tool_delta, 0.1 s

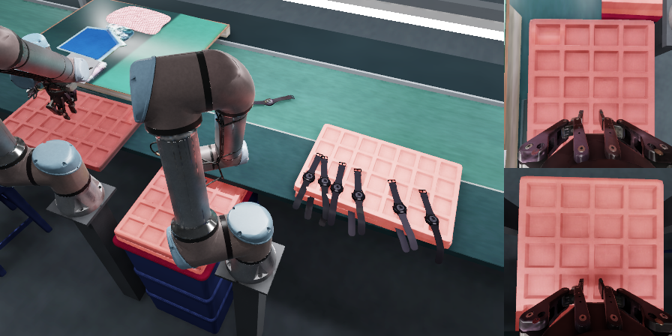R -218 1077 801, -1 100 0, -92 -1 39, 35. L -706 966 1090, 0 100 0, -35 0 -94, 35. Camera 1028, 0 76 65, 100 0 0

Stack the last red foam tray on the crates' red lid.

R499497453500500500501 L498502532500500500499
